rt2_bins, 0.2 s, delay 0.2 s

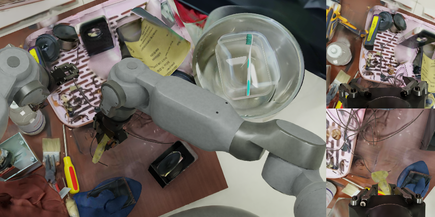R 440 58 96, -13 36 -92, -93 -37 -1, 23. L 579 101 196, 15 -17 -97, 32 -92 21, 94. Camera 146 8 1365, 25 -10 -96, -36 -93 0

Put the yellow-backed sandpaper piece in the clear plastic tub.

0 130 116 134 125 124 132 212 128 128 128 128 128 128 7
